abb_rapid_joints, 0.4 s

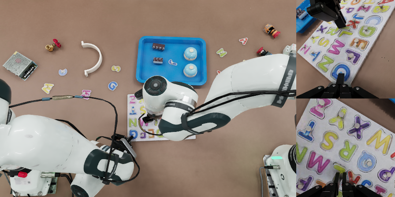R joints 71 27 0 -122 -2 148 39, 179 17 40, 2 -2 -100, 56 -83 2, 9. L joints -105 17 10 -154 107 139 -139, 90 133 22, 62 -36 -70, -74 -57 -36, 0. Camera -110 23 1043, 35 3 -93, 1 -100 -3
T_ROB_R: MoveAbsJ [70.5,26.9,0.4,-121.6,-2.0,148.2,39.5], vmax, fine, tool0;
T_ROB_R: g_MoveTo 8.5;
T_ROB_L: MoveAbsJ [-105.0,17.5,9.7,-154.1,106.9,138.7,-138.9], vmax, fine, tool0;
T_ROB_L: g_MoveTo 0.4;

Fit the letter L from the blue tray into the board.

T_ROB_R: MoveAbsJ [70.2,27.2,0.8,-123.0,-0.3,150.2,40.6], vmax, fine, tool0;
T_ROB_R: g_MoveTo 0.0;
T_ROB_L: MoveAbsJ [-104.9,20.0,9.4,-153.1,107.0,139.2,-139.7], vmax, fine, tool0;
T_ROB_L: g_MoveTo 0.2;
